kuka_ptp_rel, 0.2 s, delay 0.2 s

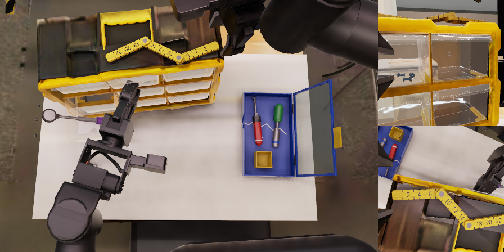R joints -75 -27 75 -104 8 55 89, 446 -18 385, -7 20 -98, 94 33 0, 56. L joints -148 172 -177 -117 -85 -15 2, 381 175 254, 95 -28 -14, -14 4 -99, 28. Camera 164 49 975, 18 0 -98, -1 -100 0

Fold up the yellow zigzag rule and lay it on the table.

R: PTP_REL {A1 -0.01, A2 0.00, A3 0.05, A4 -0.03, A5 -0.03, A6 0.02, A7 -0.04}
R: GRIP(57.0)
L: PTP_REL {A1 -0.43, A2 0.04, A3 -0.01, A4 0.40, A5 -0.03, A6 -0.07, A7 -0.05}
L: GRIP(28.7)
